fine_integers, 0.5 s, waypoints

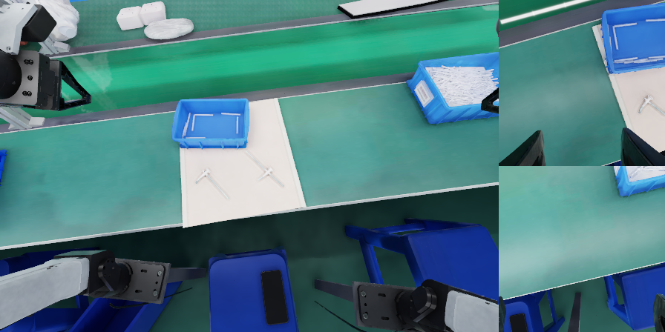R 281 -353 300, 45 1 -89, -1 -100 -1, 98. L 276 326 287, 45 -4 -89, -5 -100 1, 52. Camera 49 -4 556, 41 8 -91, 9 -100 -5
28058,-35295,30024,-30447,171,-7236,9820,27581,32560,28662,30291,-760,7258,5205

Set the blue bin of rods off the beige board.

28058,-35295,30024,-30447,171,-7236,9820,29272,29178,25562,30347,-5515,6934,4474
